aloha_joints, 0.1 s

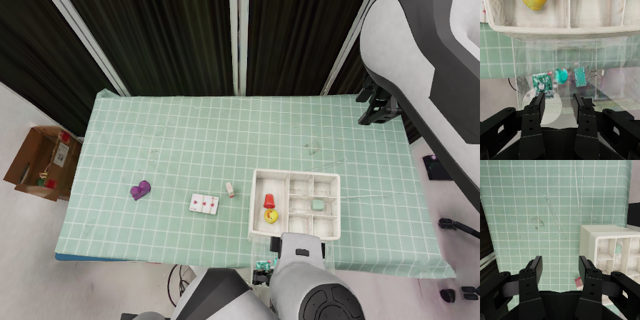R joints 0 -5 4 -107 1 102 48, 534 -205 409, 0 1 -100, -100 -2 0, 46. L joints -12 -38 -49 -154 -29 126 -80, 204 -76 226, 9 0 -100, -3 -100 -1, 36. Camera 218 20 842, 38 3 -93, 10 -100 1
[-0.212, -0.656, -0.855, -2.684, -0.510, 2.204, -1.402, 0.43, 0.000, -0.086, 0.078, -1.859, 0.011, 1.772, 0.845, 0.54]

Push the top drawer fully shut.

[-0.325, -0.801, -0.875, -2.773, -0.562, 2.198, -1.476, 0.42, 0.000, -0.086, 0.078, -1.859, 0.011, 1.772, 0.845, 0.54]
